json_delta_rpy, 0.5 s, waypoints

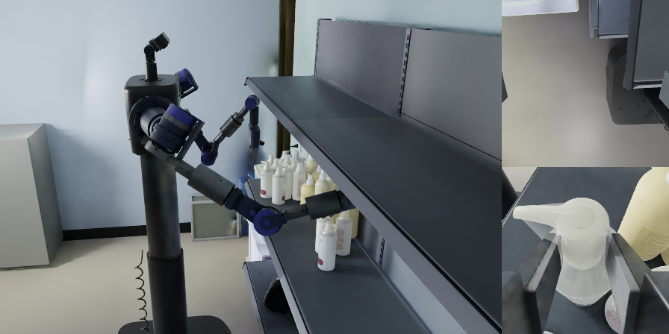R 557 -355 155, -25 68 -69, 94 34 0, 25. L 408 470 97, -1 -1 -100, -3 -100 1, 90. Camera 85 -1766 870, 13 93 -34, 99 -14 0

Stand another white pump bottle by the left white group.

{"right": {"position": {"x": -15.2, "y": 24.1, "z": 23.9}, "rotation": {"roll": -0.1, "pitch": 0.0, "yaw": -0.1}, "grip": 0.00}, "left": {"position": {"x": 0.0, "y": -0.1, "z": 0.0}}}
